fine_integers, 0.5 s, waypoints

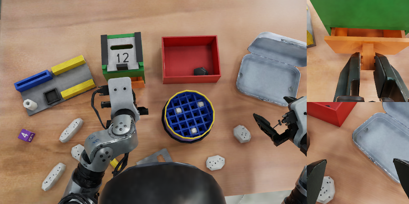R 239 -270 92, 72 34 -60, 42 -91 -2, 82. L 311 77 42, 77 1 -64, 4 -100 4, 15. Camera 113 16 689, 25 -1 -97, -4 -100 0
23877,-26986,9167,-25788,-5523,-12873,8171,31104,7693,4239,28249,823,13285,1496

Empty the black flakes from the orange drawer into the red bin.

23887,-26988,9184,-25786,-5523,-12881,8180,31690,7737,4222,28295,785,13336,0
